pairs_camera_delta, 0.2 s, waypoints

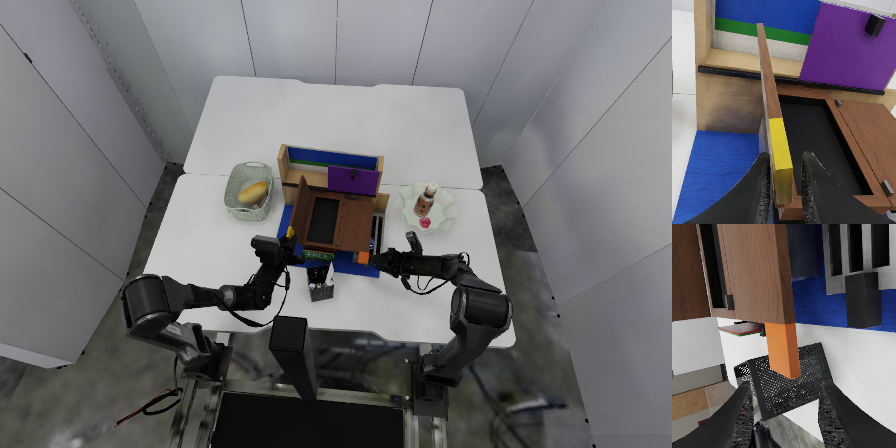R 123 114 1018, -83 1 56, 45 60 66, 33. L -131 41 981, 31 -63 71, 94 13 -30, 15. Camera 1065, 3 -52 -85

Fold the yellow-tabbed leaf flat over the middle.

R: position x=+0 y=+0 z=+0 rotation rx=+0.0 ry=+0.0 rz=+0.1 grip=+1 | L: position x=+37 y=+0 z=-6 rotation rx=+8.6 ry=-12.1 rz=+19.2 grip=+7
